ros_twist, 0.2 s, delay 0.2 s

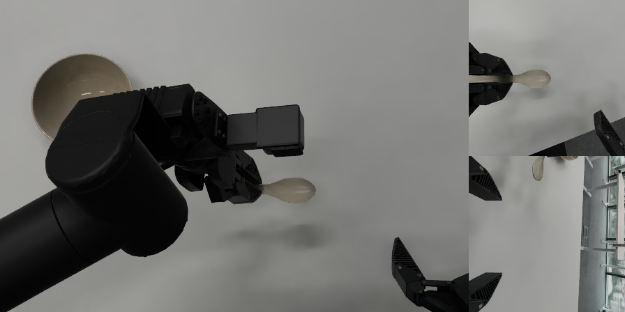R 265 -228 107, 81 10 -57, 13 -99 1, 108. L 349 4 116, -11 -38 -92, -98 20 4, 12. Camera 164 55 863, 29 -5 -95, -16 -99 0

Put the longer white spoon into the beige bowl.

right_twist: {linear: {x: 0.000, y: 0.000, z: 0.000}, angular: {x: 0.00, y: 0.00, z: 0.00}}
right_gripper: {position: 0.108}
left_twist: {linear: {x: 0.054, y: 0.074, z: 0.024}, angular: {x: 0.09, y: -0.01, z: 0.16}}
left_gripper: {position: 0.000}
